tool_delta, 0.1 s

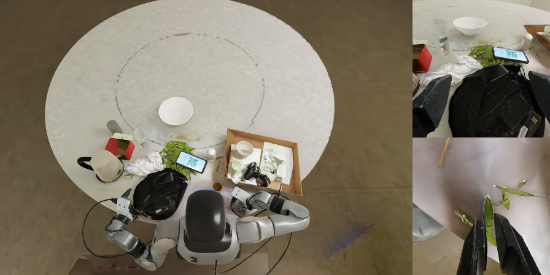R 177 1117 241, -22 97 14, 57 1 82, 9. L -282 965 250, 35 24 91, 94 -4 -35, 82. Camera 1140, 0 88 48, 100 0 0

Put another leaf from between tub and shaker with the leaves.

R493498503500498501496 L500500500500500500500
